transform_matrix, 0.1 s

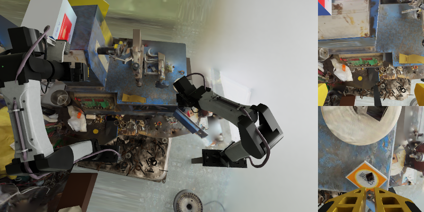R 281 -111 302, 33 5 -94, 13 -99 -1, 7. L 272 347 573, 48 -3 -88, -2 -100 2, 94. Camera -39 12 1132, 32 1 -95, 4 -100 1
right matrix: 0.933 0.135 0.334 0.281 0.125 -0.991 0.050 -0.111 0.338 -0.005 -0.941 0.302; gripper: 0.007
left matrix: 0.879 -0.021 0.476 0.272 -0.009 -1.000 -0.028 0.347 0.476 0.020 -0.879 0.573; gripper: 0.094

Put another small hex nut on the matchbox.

right matrix: 0.933 0.134 0.335 0.281 0.125 -0.991 0.050 -0.111 0.338 -0.005 -0.941 0.302; gripper: 0.002
left matrix: 0.879 -0.022 0.476 0.272 -0.010 -1.000 -0.028 0.347 0.477 0.020 -0.879 0.574
